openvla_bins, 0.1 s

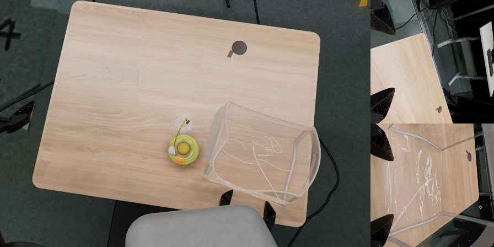R 179 197 1122, 25 -59 77, 95 31 -7, 92. L -384 -80 932, 42 -54 73, 84 54 -9, 92. Camera 1184, 0 -22 -98

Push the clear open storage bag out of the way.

130 120 130 128 128 127 255 128 128 128 128 128 128 255
